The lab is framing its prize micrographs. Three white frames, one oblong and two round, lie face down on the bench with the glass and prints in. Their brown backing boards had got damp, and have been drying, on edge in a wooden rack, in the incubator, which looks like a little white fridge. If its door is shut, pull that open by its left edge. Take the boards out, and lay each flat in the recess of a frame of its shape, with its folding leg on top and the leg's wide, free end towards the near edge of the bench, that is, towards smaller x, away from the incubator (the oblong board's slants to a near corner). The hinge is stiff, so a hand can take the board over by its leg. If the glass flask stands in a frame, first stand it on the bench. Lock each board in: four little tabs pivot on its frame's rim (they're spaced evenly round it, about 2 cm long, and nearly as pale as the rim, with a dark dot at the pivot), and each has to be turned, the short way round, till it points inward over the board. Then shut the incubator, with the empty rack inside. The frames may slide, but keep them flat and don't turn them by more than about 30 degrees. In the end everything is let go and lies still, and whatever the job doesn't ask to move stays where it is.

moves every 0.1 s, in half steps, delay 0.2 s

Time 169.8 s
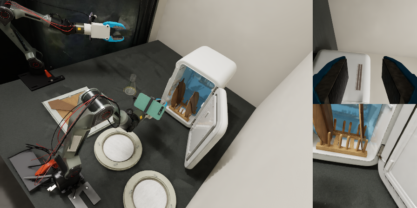C544 R560681434562525575579479442027 L488636521596498530494401511050

R518488505508498490500
R518486505508498490500
R518488505508498490500
R511488507506498491500
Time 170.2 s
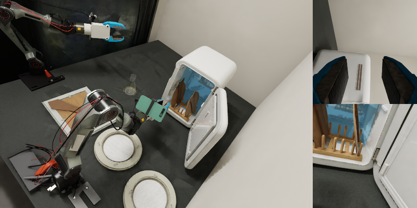C544 R563680434563520575578477441027 L488636521596498530494401511050

R504490507505498492500
R502492506504498495500
R500492507504498495500
R500492507
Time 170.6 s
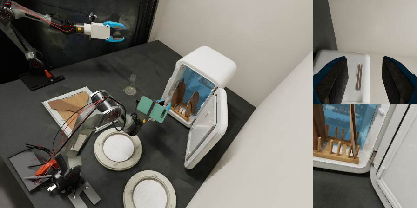C544 R565680434563518575577476441027 L488636521596498530494401511050

R500492507
R500492504
R499494503
hold
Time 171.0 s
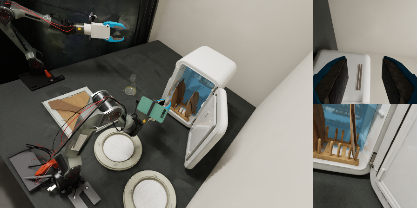C544 R565679434563516576577475441027 L488636521596498530494401511050

hold
hold
hold
R512504516
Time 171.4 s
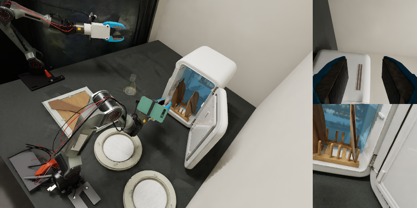C544 R565679434563515576577475441027 L488636521596498530494401511050

R524506530
R534508542
R533514545
R528518541
R516518525
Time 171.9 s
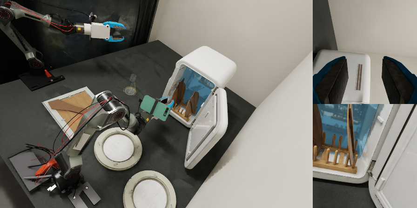C544 R570678439563513577577474441027 L488636521596498530494401511050

R513516520
R515514519
R516512521
R512512519502502506500
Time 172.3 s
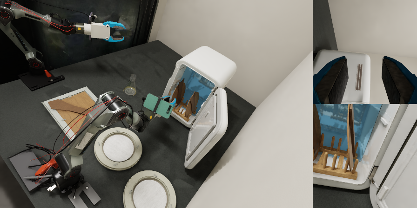C544 R573679443563514577577473442027 L488636521596498530494401511050

R509512514502502506500
R506512513
R509512514
R510510515
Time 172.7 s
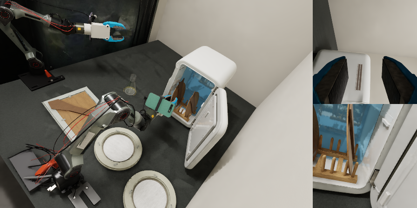C544 R576680446563513577577473442027 L488636521596498530494401511050

R507510512
R502510506
R498510504
R497510502
